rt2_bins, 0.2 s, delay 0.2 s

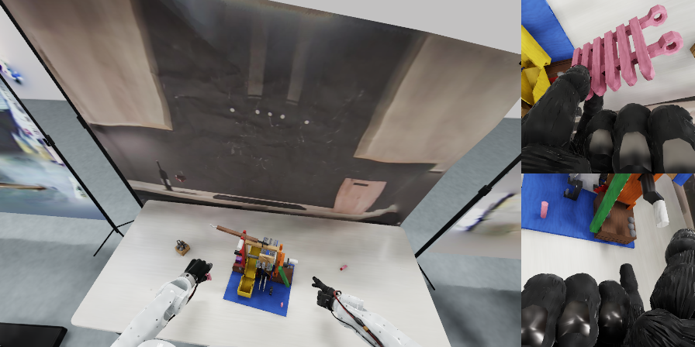R 376 -261 161, 80 60 -9, 2 12 99, 49, tips -15 -111 187, -16 -175 187, -4 -125 121, 9 -127 110, 20 -126 101. L 384 207 173, 5 -49 -87, 99 13 -1, 8, tips 9 130 181, 2 158 179, 1 125 124, 13 124 111, 23 124 101. Camera -57 -39 1274, 71 3 -71, 5 -100 1

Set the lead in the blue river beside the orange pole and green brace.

0 130 117 128 109 126 136 115 128 128 128 128 128 128 128 128 128 128 128 128 128 128 128 118 107 127 129 128 108 255 128 128 128 128 128 128 128 128 128 128 128 128 128 128 128
